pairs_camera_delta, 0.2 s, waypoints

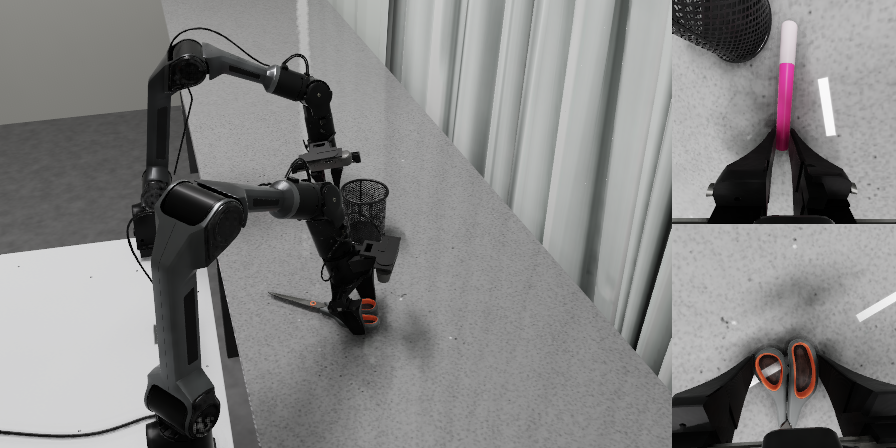R 46 147 1227, 33 83 45, -25 53 -81, 76. L -8 -62 1543, 19 92 34, -98 16 11, 15. Camera 808, 0 -84 -55

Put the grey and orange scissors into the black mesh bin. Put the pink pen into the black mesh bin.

R: rotation rx=+0.3 ry=-0.2 rz=+0.4 grip=-41 | L: position x=+0 y=+0 z=+0 rotation rx=+0.1 ry=+0.1 rz=+0.0 grip=-15
